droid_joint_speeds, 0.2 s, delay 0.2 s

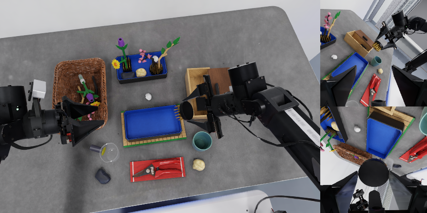R joints 12 95 77 -45 -42 96, 349 -109 188, 20 72 -66, -92 -11 -39, 56. L joints -1 92 79 -49 67 24, 341 134 261, 16 -93 -34, -75 -34 56, 69. Camera 161 0 743, 36 -5 -93, -13 -99 0

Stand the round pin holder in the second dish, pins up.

[0.08, -0.24, -0.36, 0.44, -0.35, 0.13, 0.82, -0.25, -0.53, -0.88, 1.42, 0.16, -1.29, 0.20]
